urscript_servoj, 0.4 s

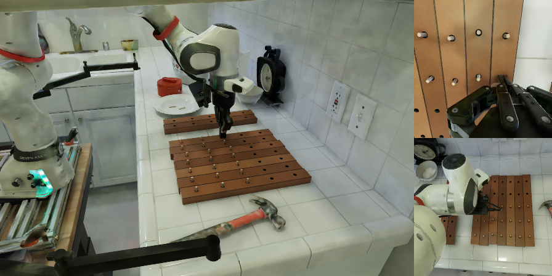R joints -14 16 11 -122 -5 139 -2, 574 -37 35, 0 0 -100, -3 100 0, 5. Camera 344 -796 500, 19 83 -52, 97 -23 0
servoj([-0.2492, 0.2837, 0.1870, -2.1321, -0.0923, 2.4326, -0.0324])
rq_move(241)

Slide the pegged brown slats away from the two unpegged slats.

servoj([-0.2479, 0.2901, 0.1878, -2.1329, -0.0857, 2.4370, -0.0309])
